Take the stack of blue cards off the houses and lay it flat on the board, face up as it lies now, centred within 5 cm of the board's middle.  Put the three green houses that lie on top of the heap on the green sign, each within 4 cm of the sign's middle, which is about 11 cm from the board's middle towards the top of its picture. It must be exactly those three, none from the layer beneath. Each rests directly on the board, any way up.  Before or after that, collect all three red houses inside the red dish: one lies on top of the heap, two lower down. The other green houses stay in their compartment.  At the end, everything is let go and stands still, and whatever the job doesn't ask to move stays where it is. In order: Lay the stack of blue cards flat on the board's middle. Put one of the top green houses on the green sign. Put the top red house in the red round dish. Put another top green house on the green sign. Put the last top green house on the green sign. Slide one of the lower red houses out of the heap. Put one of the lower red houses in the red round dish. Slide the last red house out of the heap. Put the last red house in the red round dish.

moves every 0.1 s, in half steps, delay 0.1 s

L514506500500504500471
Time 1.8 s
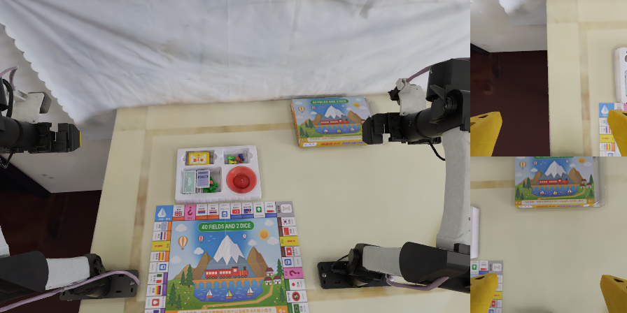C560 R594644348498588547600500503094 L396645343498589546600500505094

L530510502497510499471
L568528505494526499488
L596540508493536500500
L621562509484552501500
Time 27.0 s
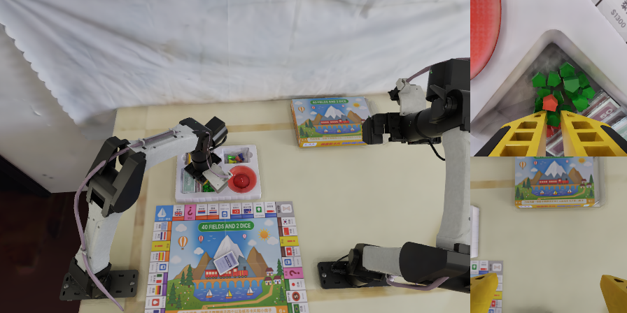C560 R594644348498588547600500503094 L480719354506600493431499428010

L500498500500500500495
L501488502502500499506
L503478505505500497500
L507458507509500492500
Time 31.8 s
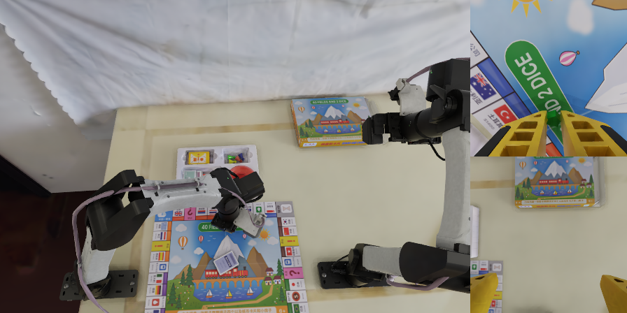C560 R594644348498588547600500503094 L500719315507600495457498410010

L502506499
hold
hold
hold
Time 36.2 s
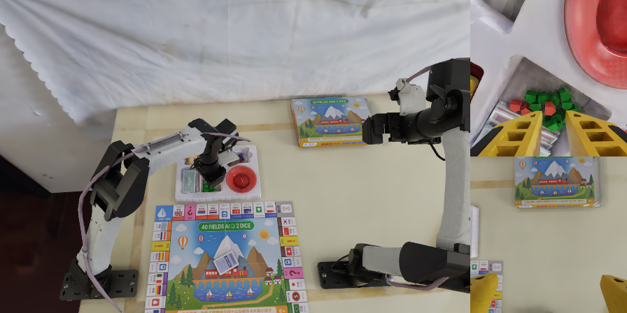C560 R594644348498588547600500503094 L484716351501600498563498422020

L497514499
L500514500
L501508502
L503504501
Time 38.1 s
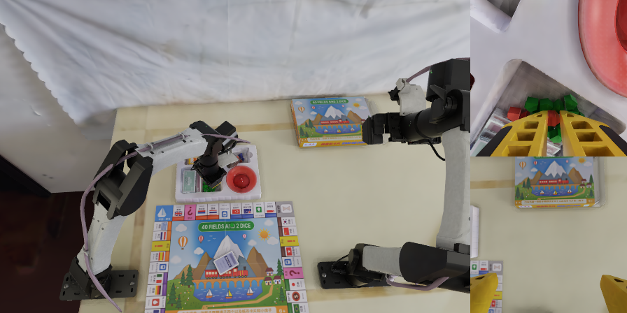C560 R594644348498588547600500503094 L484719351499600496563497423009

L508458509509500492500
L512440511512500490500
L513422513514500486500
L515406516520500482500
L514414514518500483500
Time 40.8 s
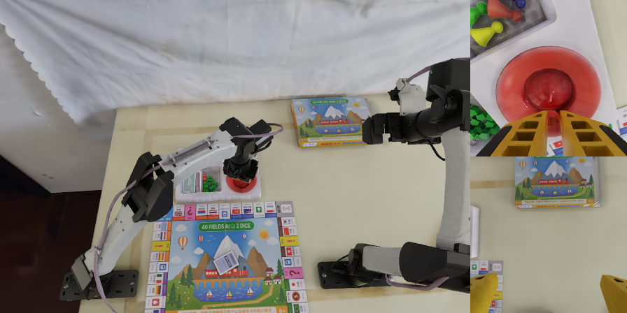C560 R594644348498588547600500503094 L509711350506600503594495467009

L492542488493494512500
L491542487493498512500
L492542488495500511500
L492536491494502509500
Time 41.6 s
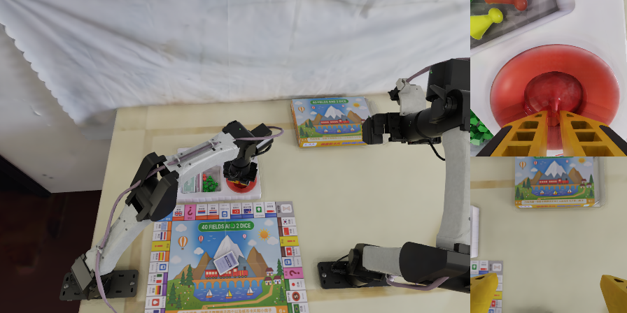C560 R594644348498588547600500503094 L508715350502600500596498472009

hold
L498502497
hold
hold
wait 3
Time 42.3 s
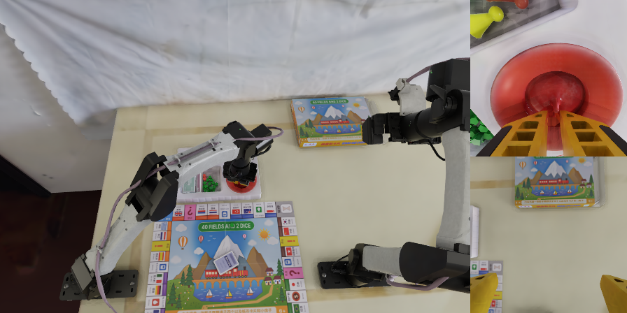C560 R594644348498588547600500503094 L507716350501600500596499472009

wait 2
L500498500500500500514
L502498499500500500511
L504482502502500496505
L508466504504500492500
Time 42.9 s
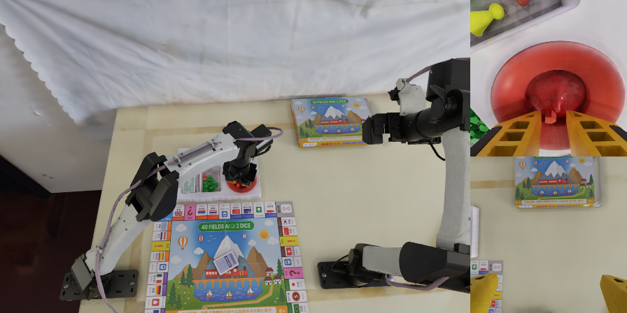C560 R594644348498588547600500503094 L507716349501600500596499472020

L509450506508500490500
L510436508510500486500
L491418511510480486500
L471400514508460487500
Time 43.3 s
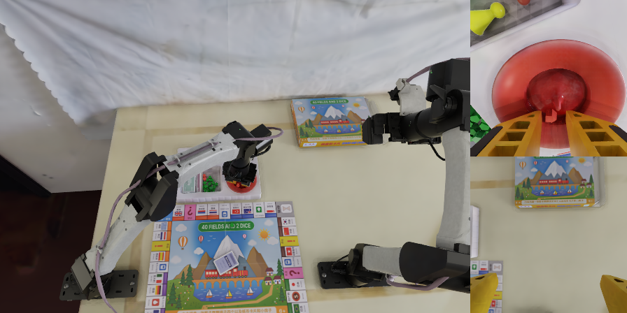C560 R594644348498588547600500503094 L507715349501600500596499472020

L442404514505428489500
L419418515501402494500
L397442515496384498500
L392458514492378498500
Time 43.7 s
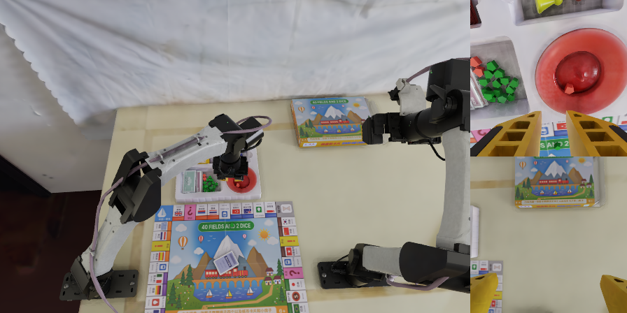C560 R594644348498588547600500503094 L498706348501600500600499502020

L411480503493396500500
L435492495494416499500
L463506491495442496500
L480514494497460495500
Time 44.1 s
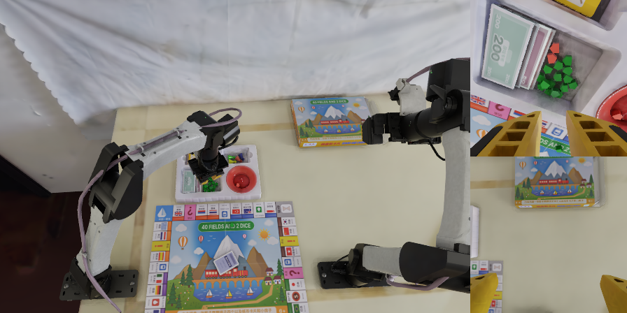C560 R594644348498588547600500503094 L482707347495600493588508547020

L488514500500472493500
L492514506502480492500
L496510508503484491500
L498504511503486491500
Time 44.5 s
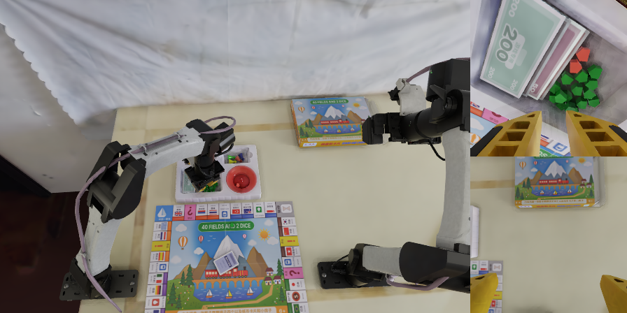C560 R594644348498588547600500503094 L479714345494599490582511556020

L505496516505488489500
L510490519508490487500
L509488518507492488500
L503484512503492491500
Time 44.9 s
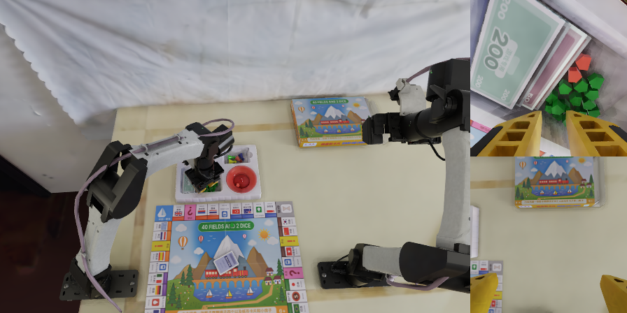C560 R594644348498588547600500503094 L479717346496600492581508557020

L503482512503492491500
L503482512504492492500
L503482512504492492500
L503480512504492492500
L502480511504494492500
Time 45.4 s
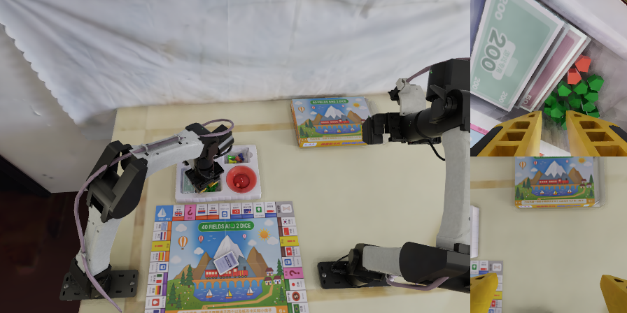C560 R594644348498588547600500503094 L479717346497600492581508558020

L503482508503496493500
L505486504
L504494502
hold
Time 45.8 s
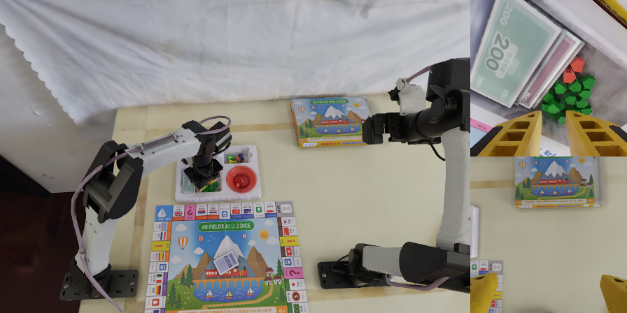C560 R594644348498588547600500503094 L480715347500600493580505560020

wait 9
L498500504
L496504505500498500500
L496508505
L496512501498498504500
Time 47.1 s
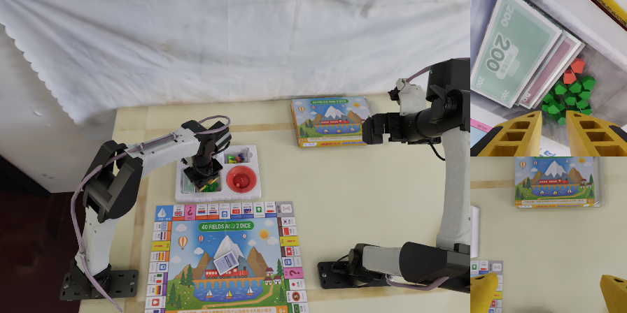C560 R594644348498588547600500503094 L479715348500600493579504561020

L497516499
L499518498
L500520500
L499522498
L499520498
L499520498
L499520498
L499520498
L499520498
L499518498
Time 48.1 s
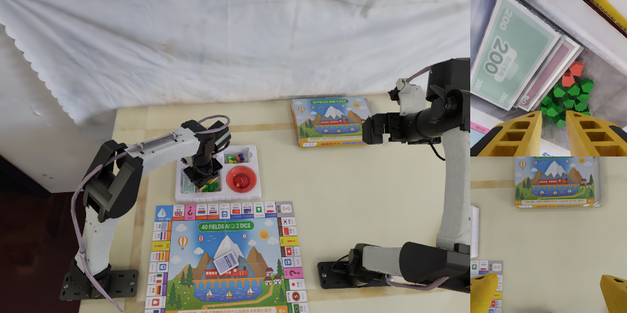C560 R594644348498588547600500503094 L479716348500600493579505561020

L499512498
L500504500
hold
hold
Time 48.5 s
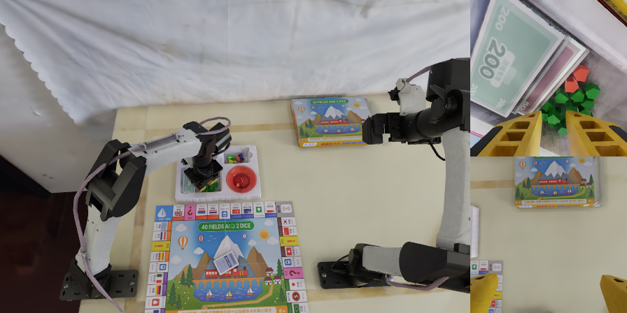C560 R594644348498588547600500503094 L479718348499600492579506561020

L499504498
L499506498
L498506497498500501495
L495506496497500502495
L495504496497500502492
L497504495498500501493
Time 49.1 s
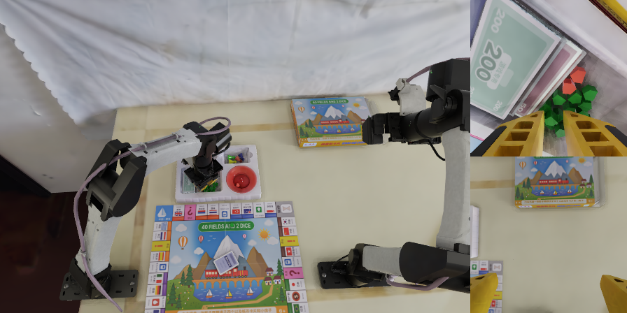C560 R594644348498588547600500503094 L479718348499600492579506561014

L499500498500502500495
L498500497498502501495
L498500497498500501495
L499500498500500500495
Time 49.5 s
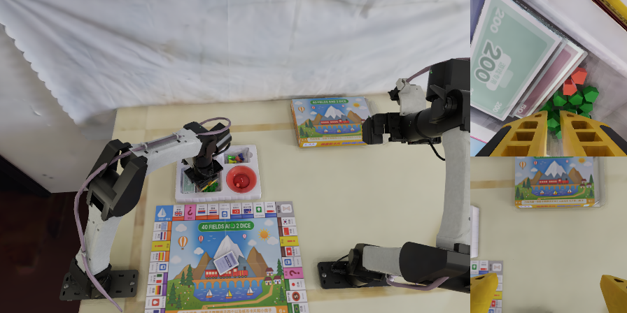C560 R594644348498588547600500503094 L479719348499600492579506561010

L501490502502500499506
L503482501503500498500
L506462506507500493500
L509442511512500490500
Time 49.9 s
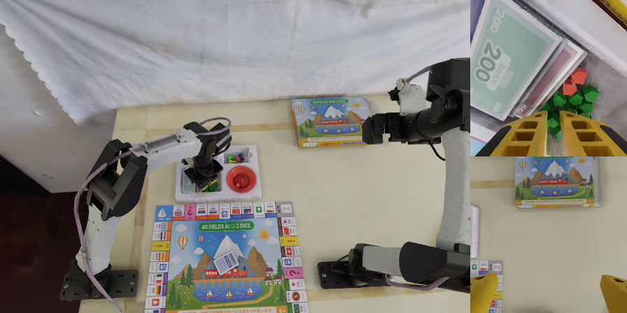C560 R594644348498588547600500503094 L479719348499600492579506561010

L510424512516500485500
L513408513520500482500
L509422511516500485500
L506448506511500491500
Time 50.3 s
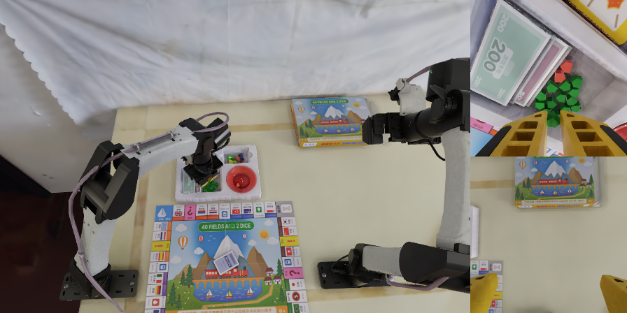C560 R594644348498588547600500503094 L480712350503600497579499561010

L501470502506500494500
L501476502505500497500
L500476500
L500476500
L501476502504500495500
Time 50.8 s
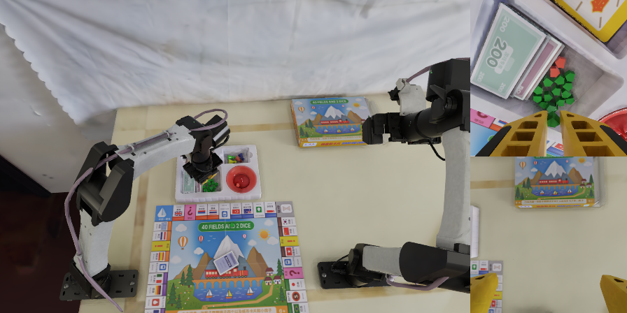C560 R594644348498588547600500503094 L481710350505600499579497561010

L501480502
L500490500
hold
hold
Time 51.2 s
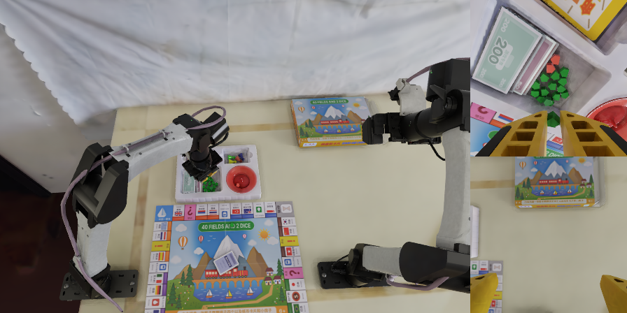C560 R594644348498588547600500503094 L481706350507600501579494561010

hold
L506502487498510501500
L513500477498522501500
L525502455499552503500
L535504436498580504500
L539506424497604507500
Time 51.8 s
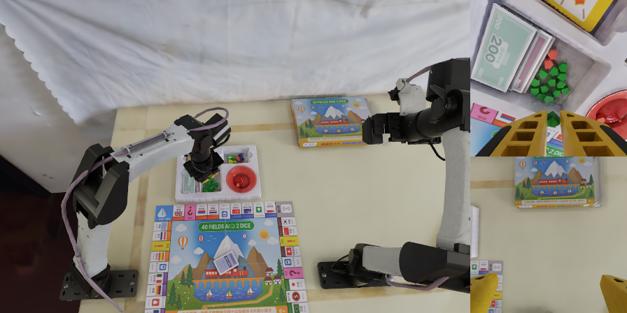C560 R594644348498588547600500503094 L483706348507600501585494552010

L533510426497616507500
L528512429497626507500
L524512431497632507500
L522512428498636508500
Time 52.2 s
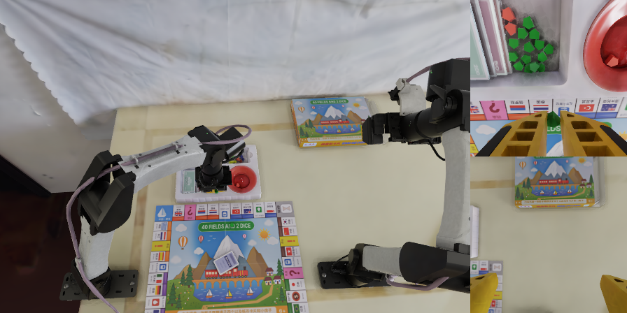C560 R594644348498588547600500503094 L489706337504600497600496499010

L521512431499638510500
L519512430502640511500
L517512431502640511500
L513520429503638512500
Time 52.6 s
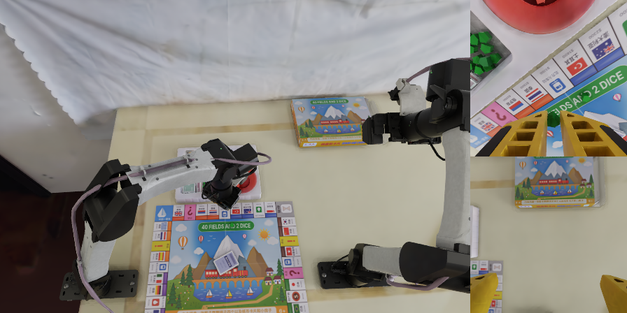C560 R594644348498588547600500503094 L494706326499600496577498437010

L509528430503634512500
L500550445502606513500
L493564464500576512500
L490562485501548509500
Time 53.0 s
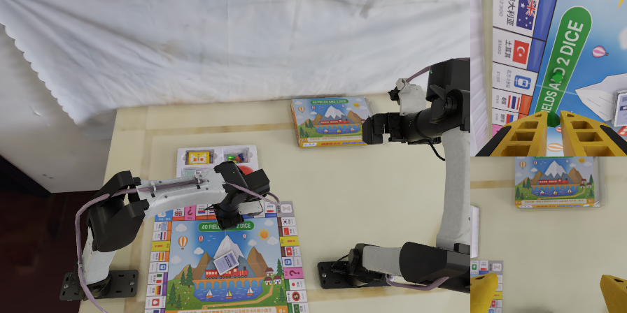C560 R594644348498588547600500503094 L496711315493600499528501404010

L488560493501530509500
L497548499501520504500
L503544501502514503500
L501538497501510504500
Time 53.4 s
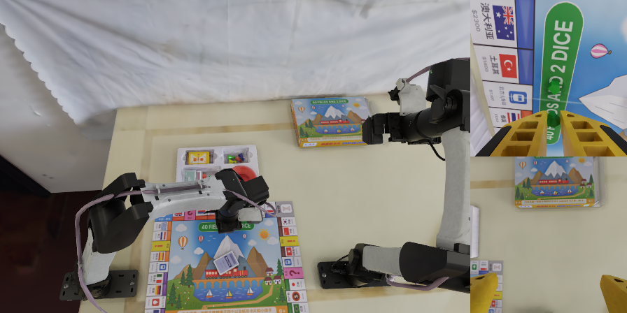C560 R594644348498588547600500503094 L497715315495600502514503401010

L493536493498508508500
L489536491497508509500
L491536489497506509500
L491536489497506509500
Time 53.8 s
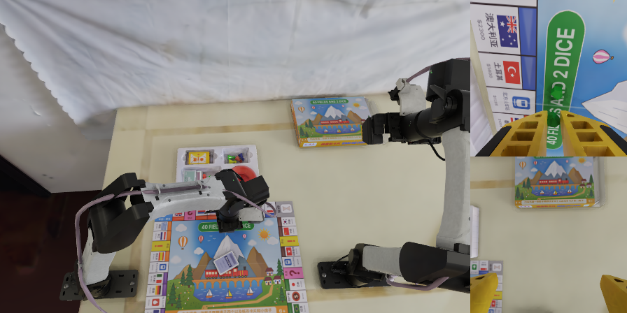C560 R594644348498588547600500503094 L497716316496600504513504401010

L492534491497506509500
L492530491497506507500
L496518493
L498506497
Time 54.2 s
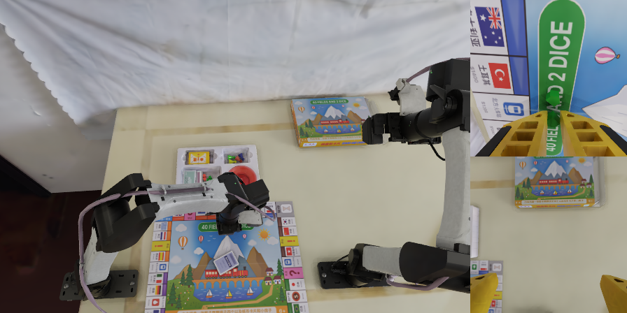C560 R594644348498588547600500503094 L496719315493600503510503401010

hold
hold
hold
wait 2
L500500500500498500514
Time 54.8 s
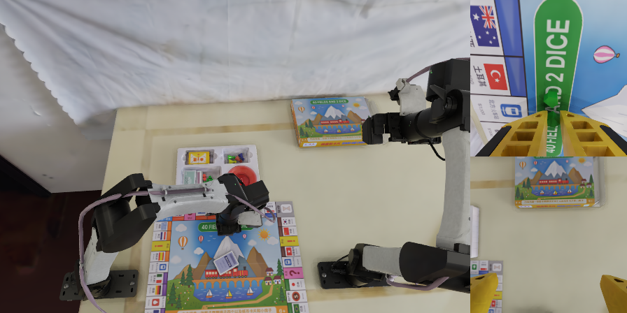C560 R594644348498588547600500503094 L496720315493600503509503400010

L500500500500498500511
L504484502502498496505
L509468503504498492500
L513454506506498487500
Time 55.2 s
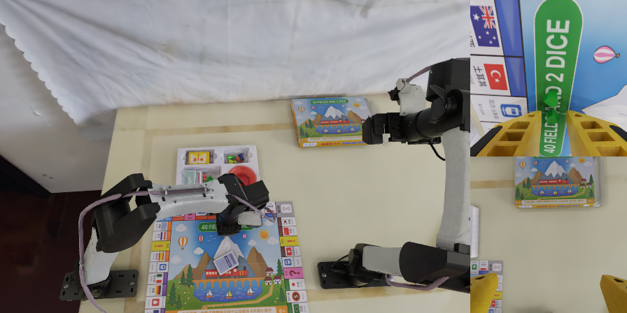C560 R594644348498588547600500503094 L496720315493600503509503400021

L516438506508498483500
L514422524508476480500
L510412541507456481500
L501416557505424485500
L496420574505398485500
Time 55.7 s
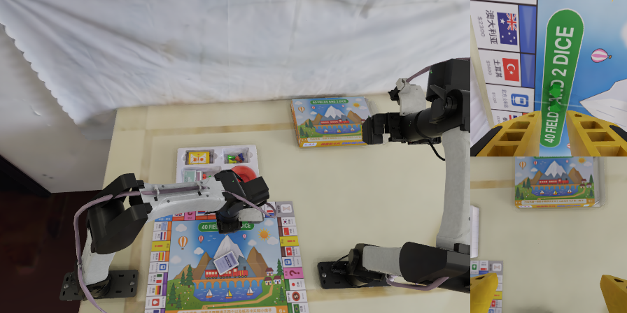C560 R594644348498588547600500503094 L497714316496600504519505402021

L485434582503378486500
L477450582501370487500
L470466577498364489500
L467478577496360491500
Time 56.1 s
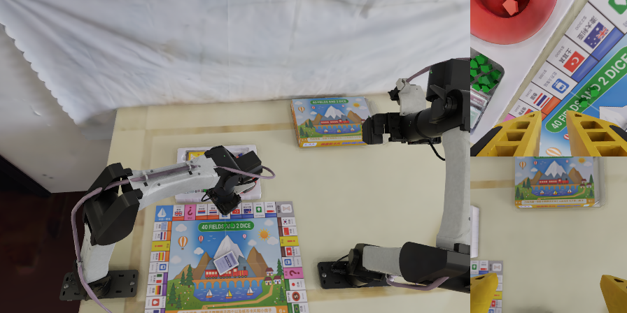C560 R594644348498588547600500503094 L493707328496600504568505427021

L465486578494360492500
L464490579494362492500
L472494564496384493500
L480496546496406493500
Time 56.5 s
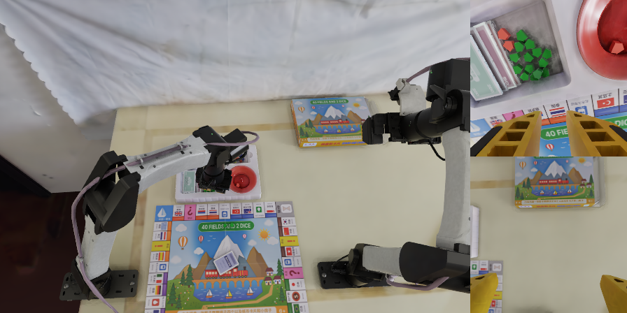C560 R594644348498588547600500503094 L487707341496600500599504485021

L490504525497436495500
L494510516497456495500
L495518511498470497500
L491528508496478498500
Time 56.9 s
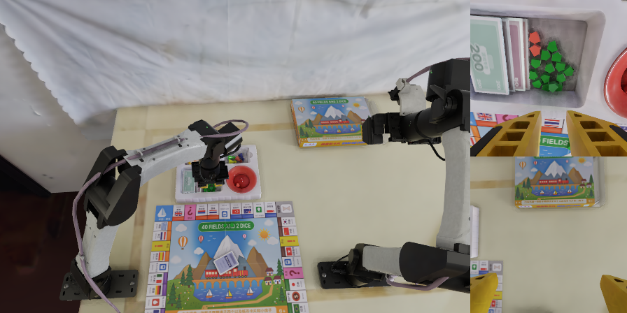C560 R594644348498588547600500503094 L485708344497600498599503515021

L488534503496484501500
L485534503496488501500
L493522507496490498500
L498512511499492496500
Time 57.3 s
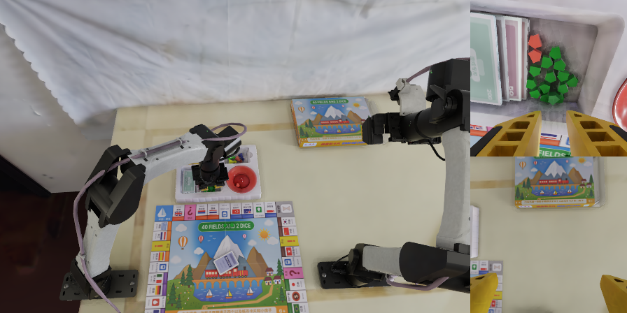C560 R594644348498588547600500503094 L484714344497600498598503519021

L499506510499492496500
L494502506499492498500
L493502504497492499500
L493502504499492498500
